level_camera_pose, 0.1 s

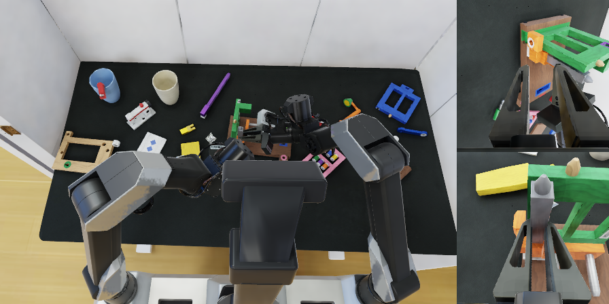R 38 868 419, -91 39 13, 13 -1 99, 14. L -29 825 337, 4 77 63, 5 -64 77, 27. Camera 968, -1 92 39, 100 1 0
R509717355409539513513499599014 L493706334504577563505436577027

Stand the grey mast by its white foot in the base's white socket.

R509718355409539513514499599000
